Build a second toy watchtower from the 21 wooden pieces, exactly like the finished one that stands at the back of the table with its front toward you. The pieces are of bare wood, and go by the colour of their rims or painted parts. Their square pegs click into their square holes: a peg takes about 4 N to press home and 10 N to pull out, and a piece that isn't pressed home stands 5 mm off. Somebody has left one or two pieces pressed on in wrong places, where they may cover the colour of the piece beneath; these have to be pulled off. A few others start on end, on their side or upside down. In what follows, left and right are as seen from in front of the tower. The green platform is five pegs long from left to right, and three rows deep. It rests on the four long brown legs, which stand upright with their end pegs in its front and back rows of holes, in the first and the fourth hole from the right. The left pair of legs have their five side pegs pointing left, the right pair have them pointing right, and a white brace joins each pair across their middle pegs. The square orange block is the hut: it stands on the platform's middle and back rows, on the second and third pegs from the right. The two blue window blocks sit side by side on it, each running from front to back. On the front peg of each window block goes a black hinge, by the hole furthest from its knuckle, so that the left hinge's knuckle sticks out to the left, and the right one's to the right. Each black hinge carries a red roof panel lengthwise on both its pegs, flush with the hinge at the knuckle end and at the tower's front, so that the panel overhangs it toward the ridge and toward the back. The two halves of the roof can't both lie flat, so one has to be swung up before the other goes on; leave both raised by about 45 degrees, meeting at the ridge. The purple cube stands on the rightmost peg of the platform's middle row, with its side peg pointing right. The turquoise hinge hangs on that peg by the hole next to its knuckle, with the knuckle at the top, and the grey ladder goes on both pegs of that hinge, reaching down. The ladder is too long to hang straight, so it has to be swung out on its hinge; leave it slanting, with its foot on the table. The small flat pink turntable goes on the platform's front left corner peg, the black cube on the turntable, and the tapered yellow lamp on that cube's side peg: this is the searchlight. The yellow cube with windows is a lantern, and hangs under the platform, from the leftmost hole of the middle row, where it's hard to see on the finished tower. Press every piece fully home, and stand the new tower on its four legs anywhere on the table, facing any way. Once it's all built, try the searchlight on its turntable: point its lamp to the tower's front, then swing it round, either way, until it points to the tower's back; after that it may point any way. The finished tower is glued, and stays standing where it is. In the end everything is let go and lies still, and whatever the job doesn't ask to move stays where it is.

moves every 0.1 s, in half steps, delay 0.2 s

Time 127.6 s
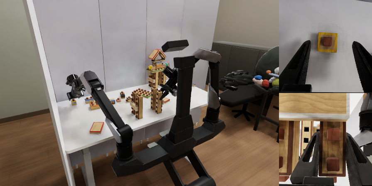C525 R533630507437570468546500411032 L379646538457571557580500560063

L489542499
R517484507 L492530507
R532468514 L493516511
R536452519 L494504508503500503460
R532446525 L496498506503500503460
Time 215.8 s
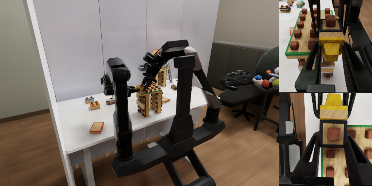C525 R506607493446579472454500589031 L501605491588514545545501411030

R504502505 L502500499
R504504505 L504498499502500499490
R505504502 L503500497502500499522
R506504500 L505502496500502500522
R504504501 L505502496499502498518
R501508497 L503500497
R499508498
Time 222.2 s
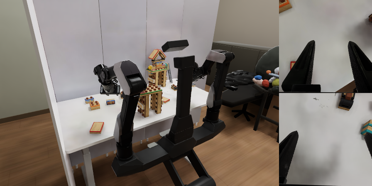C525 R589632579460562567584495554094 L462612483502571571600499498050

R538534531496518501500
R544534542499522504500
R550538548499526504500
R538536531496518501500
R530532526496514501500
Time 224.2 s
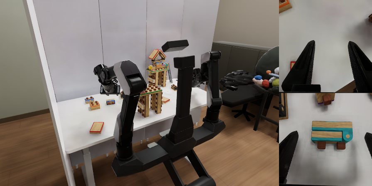C525 R609647599484560578598500520094 L462612483502571571600499498050

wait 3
R499514504
R497528510
R497540510
R496544506
R498536505
R499528504497502497500
R501518502497502499460
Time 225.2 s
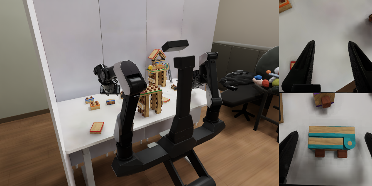C525 R609651602484559579598501519094 L462612483502571571600499498050

R497510499497500499460
R497504497498498501460
R495502498500498500460
R497502499500498500460
R497502499500498500460
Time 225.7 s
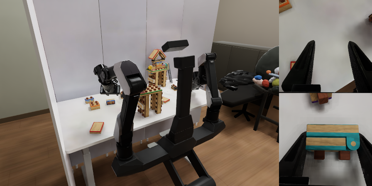C525 R610654603486560579598500517063 L462612483502571571600499498050

R497502499499500498460
R496480495492502503490
R495460491487504506490
R494452489482510508490
R494448496483516512490
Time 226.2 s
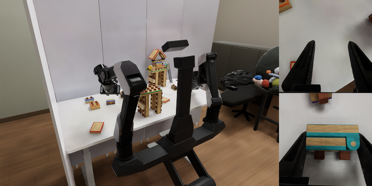C525 R610654602487563576599501516063 L462612483502571571600499498050

R492452501481518513490
R492462496479518513490
R494470496477518514490
R494476494475518513490
R494478496473520513490
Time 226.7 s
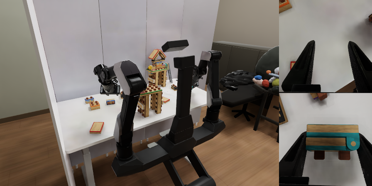C525 R609648598489578561599514500063 L462612483502571571600499498050

R494482496472520516490
R496486495471518514490
R497492492471520514490
R500496494471520514490
R500498494470520512490
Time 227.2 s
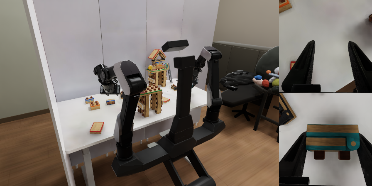C525 R607644595487590542595524479063 L462612483502571571600499498050

R502500493468522513490
R500502494468522513490
R502506493468520513490
R502508493469520515490
R502512493467522514490
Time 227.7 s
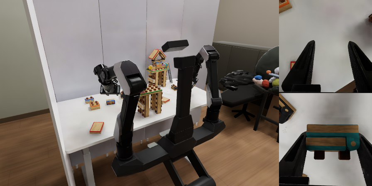C525 R605643592480596520586527456063 L462612483502571571600499498050

R504512492467522514490
R501514491467522514490
R503516490467522514490
R501518491467520514490
R502520493467522514490
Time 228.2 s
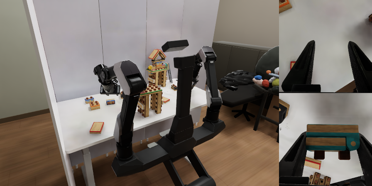C525 R604644589469595498573522435063 L462612483502571571600499498050

R501522491467522514490
R503522490467522514490
R503524490468520513490
R503526490470520512490
R504528494477514508490
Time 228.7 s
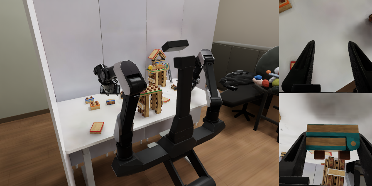C525 R603648586456587479558511419063 L462612483502571571600499498050

R505526496487510505490
R504522499491506503490
R503518497492506503490
R502516499492506503490
R502512499494504502490
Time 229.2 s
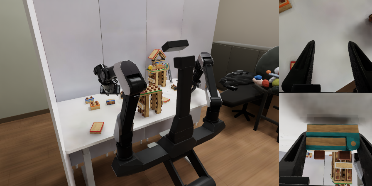C525 R603653585449581472551502414063 L462612483502571571600499498050

R504510501
R505510502500500500490
R505506502
R505504502
R503504503
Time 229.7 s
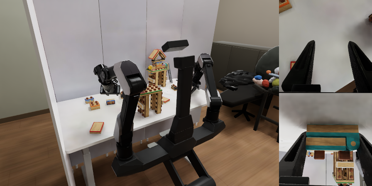C525 R603655584447579470549500413063 L462612483502571571600499498050

R503504503
R503504503
R503504503
R503504503
R503504503
R503504501501500497521
R503504501501500497521
R501502502502500499518
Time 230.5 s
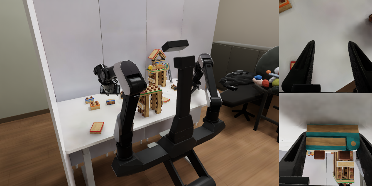C525 R603655585447579470549500413064 L462612483502571571600499498050

R498494494
R499494496
R499494496
R497496499
hold
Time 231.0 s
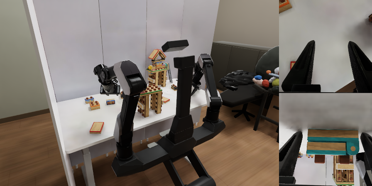C525 R604656585448580471549500413082 L462612483502571571600499498050

hold
R511470507
R524444515
R528442526509496497492
R526454527515492495492
R513472525523486492483
R506486523529484492487
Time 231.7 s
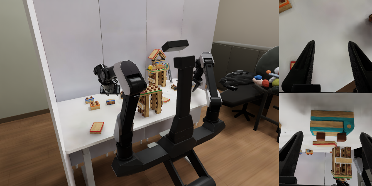C525 R607647587449581471551502414078 L462612483502571571600499498050

R500494523533480491492
R494496521533476491500
R490496520533474491500
R490498520532476489500
R490498520534476488500
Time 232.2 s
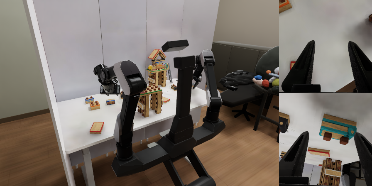C525 R609645593459590484565517425064 L462612483502571571600499498050

R489496518535476490500
R489494518535476490500
R491494518535476490500
R490494520535476490500
R489496518533476491500
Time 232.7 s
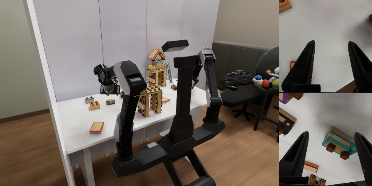C525 R608646598469595503580528447064 L462612483502571571600499498050

R489496518533476491500
R491496518533476491500
R492496520533476491500
R492496520534476488500
R491498518534476488500
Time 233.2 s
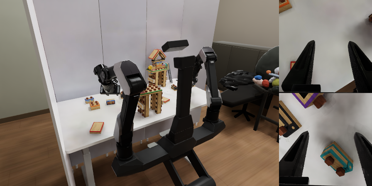C525 R607646604474594524591532473064 L462612483502571571600499498050

R491498516533476491500
R491498518533476491500
R491498518533478491500
R491498518531478492500
R491500518530478490500
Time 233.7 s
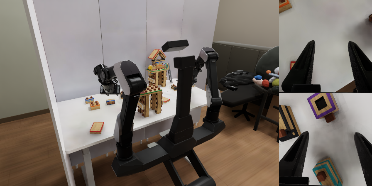C525 R606646609475586545596527501064 L462612483502571571600499498050

R492500520532478489500
R491502516532476489500
R494504508517486494500
R496504508516488497500
R494502513521484495500
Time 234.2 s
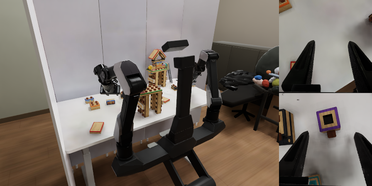C525 R605645614473574561596514525064 L462612483502571571600499498050

R497506510519486494500
R497510510517486494500
R496508514521484493500
R500510513517488494500
R501512504508494497500
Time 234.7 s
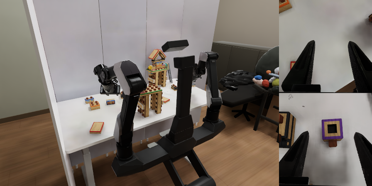C525 R603644616467563570592504540064 L462612483502571571600499498050

R503510501
R502506499
hold
hold
hold
